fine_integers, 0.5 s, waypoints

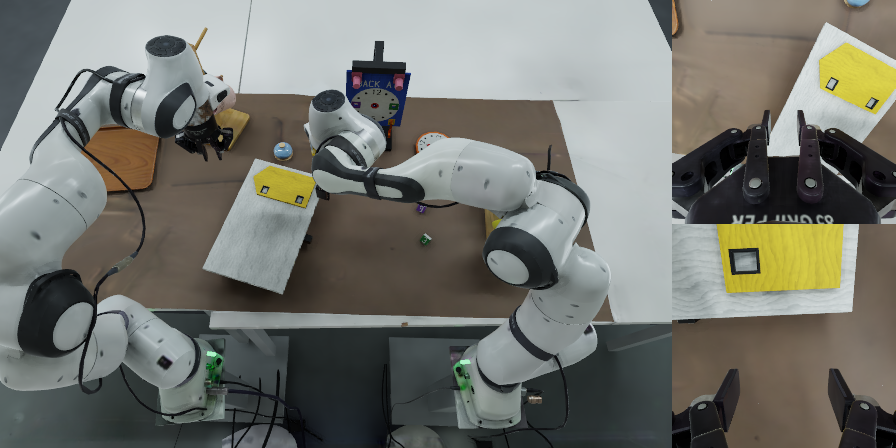R 439 28 147, 0 1 -100, 95 -32 -1, 66. L 449 322 279, 2 3 -100, 14 -99 -3, 30. Camera -168 -4 1145, 44 1 -90, 2 -100 0
43933,2769,14737,-25509,-18209,-7,6649,44931,32221,27938,-31046,-2209,-360,3023

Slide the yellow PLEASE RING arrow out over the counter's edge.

45046,6188,9746,-25265,-18634,13,6602,43232,31788,27656,-31347,-2000,28,3046
